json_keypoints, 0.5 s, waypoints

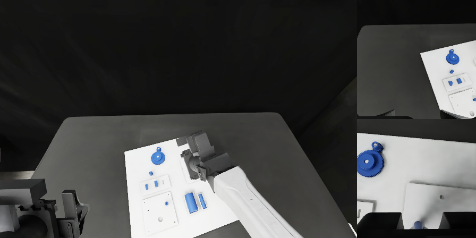R 476 -83 58, 46 17 -87, 33 -94 0, 12. L 341 243 228, 76 -2 -65, -3 -100 0, 74. Camera 269 -7 642, 63 -4 -77, -6 -100 1
{"right": {"points": [420.1, -103.5, 162.0, 470.5, -68.1, 57.7, 481.2, -98.8, 57.5]}, "left": {"points": [249.7, 245.9, 305.8, 339.1, 196.4, 227.3, 342.1, 290.2, 227.7]}}

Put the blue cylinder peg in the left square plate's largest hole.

{"right": {"points": [417.2, -103.5, 185.4, 474.8, -72.0, 84.5, 481.4, -90.9, 84.3]}, "left": {"points": [250.0, 245.9, 305.9, 339.4, 196.4, 227.5, 342.4, 290.1, 227.8]}}
